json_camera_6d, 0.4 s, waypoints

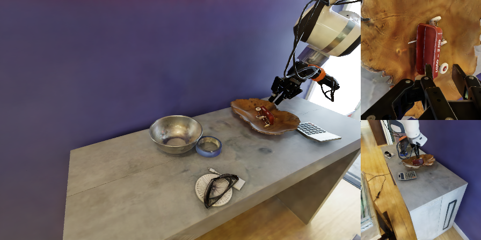R 402 -82 745, -42 74 52, -90 -28 -33, 33. Camera 446, -1 -84 -54
{"arm": {"position": [0.402, -0.082, 0.745], "rotation": [0.099, 0.612, -0.785, -0.901, -0.280, -0.332], "gripper": 0.033}}

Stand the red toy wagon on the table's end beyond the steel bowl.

{"arm": {"position": [0.375, -0.031, 0.779], "rotation": [0.120, 0.525, -0.843, -0.902, -0.297, -0.313], "gripper": 0.033}}
